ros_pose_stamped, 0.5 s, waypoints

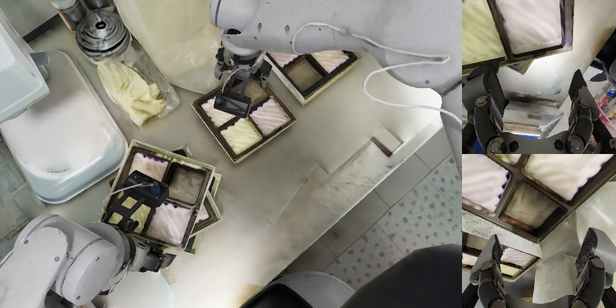R 530 -289 82, 1 -4 -100, 86 51 -1, 95. L 354 79 148, -5 -23 -97, -91 -40 14, 79. Camera 225 -2 881, 22 -18 -96, -64 -77 0
right_pose: {position: {x: 0.5305, y: -0.2891, z: 0.0823}, orientation: {x: 0.496, y: 0.868, z: -0.014, w: 0.014}}
right_gripper: {position: 0.0948}
left_pose: {position: {x: 0.3540, y: 0.0795, z: 0.1481}, orientation: {x: 0.834, y: -0.538, z: 0.043, w: 0.111}}
left_gripper: {position: 0.0788}

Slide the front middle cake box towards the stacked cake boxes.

right_pose: {position: {x: 0.5539, y: -0.3266, z: 0.0703}, orientation: {x: 0.416, y: 0.908, z: -0.021, w: 0.039}}
left_pose: {position: {x: 0.3402, y: 0.0753, z: 0.1461}, orientation: {x: 0.844, y: -0.524, z: 0.044, w: 0.108}}
left_gripper: {position: 0.0790}
